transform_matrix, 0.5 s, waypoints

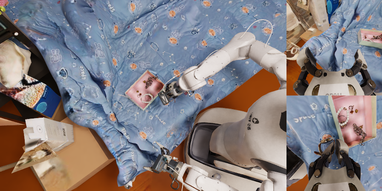R 458 -102 89, 42 23 -88, 73 -66 17, 3. L 450 239 184, 95 -14 -29, -15 -99 0, 126. Camera 473 236 1236, 9 -24 -97, -94 -33 0
right matrix: 0.544 0.727 0.419 0.458 0.711 -0.664 0.230 -0.102 0.446 0.173 -0.878 0.089; gripper: 0.003
left matrix: 0.282 -0.150 0.948 0.450 -0.044 -0.989 -0.144 0.239 0.958 -0.001 -0.285 0.184; gripper: 0.126

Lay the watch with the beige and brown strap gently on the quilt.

right matrix: 0.578 0.743 0.337 0.449 0.724 -0.658 0.209 -0.100 0.377 0.123 -0.918 0.055; gripper: 0.000
